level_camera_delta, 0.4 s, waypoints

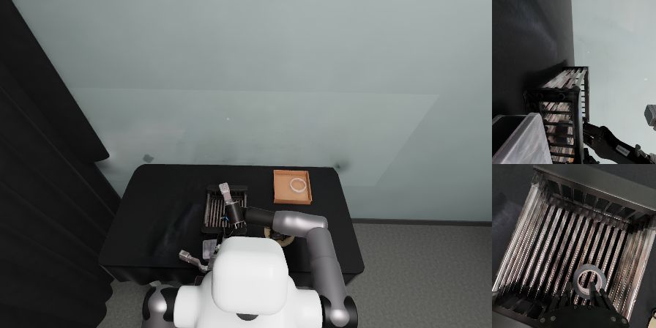R -80 1149 597, -13 90 42, 96 0 29, 28. L -101 1141 511, 11 21 97, 2 -98 21, 7. Camera 1234, 0 78 63, 100 -1 0

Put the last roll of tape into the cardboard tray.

R497534506498501500501 L500500500500500500493
